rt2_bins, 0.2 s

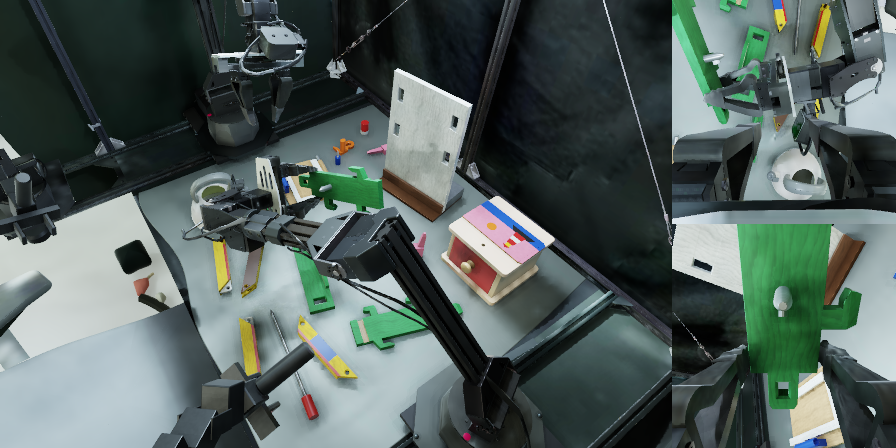R 0 30 174, 95 13 -27, -18 -46 -87, 51. L -62 85 327, -24 -40 -89, -97 7 23, 37. Camera -311 -529 794, 35 55 -76, 84 -55 -1

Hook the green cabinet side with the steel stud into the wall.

0 128 128 128 128 128 128 217 145 113 122 129 131 138 104
